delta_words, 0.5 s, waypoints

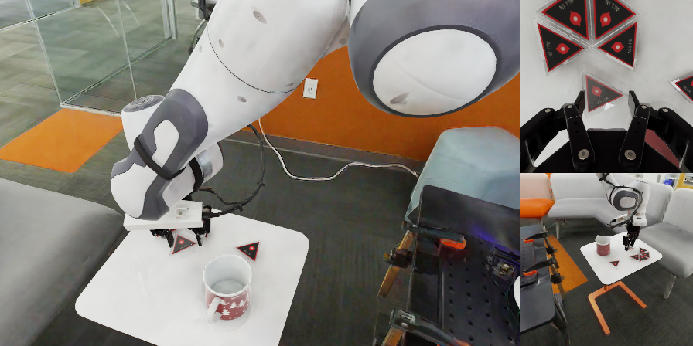R -136 598 506, 11 99 0, 99 -11 0, 61. Camera 632, 3 61 79, 100 -5 0

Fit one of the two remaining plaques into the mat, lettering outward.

R down 15 away 2 tipright 2 close 40
